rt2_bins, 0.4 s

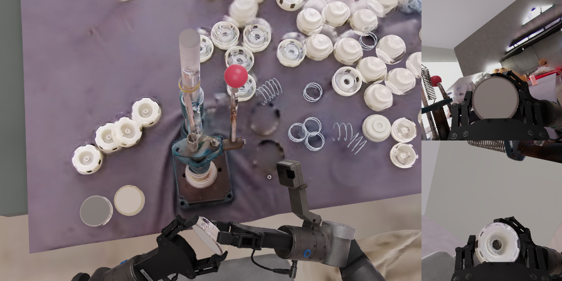R 267 -8 271, 19 84 51, 37 42 -83, 65. L 257 5 273, 23 -79 57, -78 -50 -38, 66. Camera 224 2 1011, 25 -4 -97, -15 -99 0

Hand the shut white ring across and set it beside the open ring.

0 128 127 128 129 128 128 0 128 128 128 128 128 128 70
